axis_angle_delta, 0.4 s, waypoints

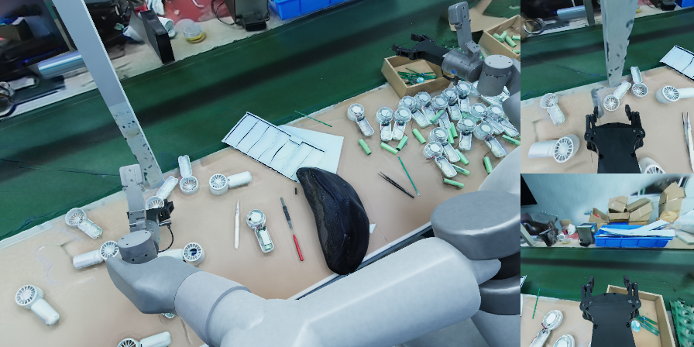R 564 -229 152, 96 14 -26, 13 -99 -3, 70. L 472 587 64, 72 -17 -67, -23 -97 0, 65. Camera -8 545 903, 45 -24 -86, -48 -88 0

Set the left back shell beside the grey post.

left position: 0.2 -0.1 -0.5; rotation: -0.15 0.82 -0.55 0.3; gripper: 6.5
